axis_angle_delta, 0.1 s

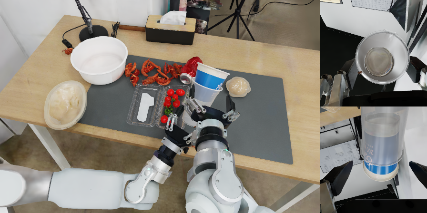R 569 -92 274, 99 6 -12, -3 97 26, 98. L 571 -68 183, 80 -41 44, 47 88 -5, 67. Camera 146 -35 749, 58 11 -81, 19 -98 0

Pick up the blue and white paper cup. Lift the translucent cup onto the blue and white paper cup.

right position: -2.2 0.3 -0.7; rotation: -0.13 0.99 0.12 8.3; gripper: 9.9
left rotation: 0.96 -0.23 -0.19 0.1; gripper: 4.9
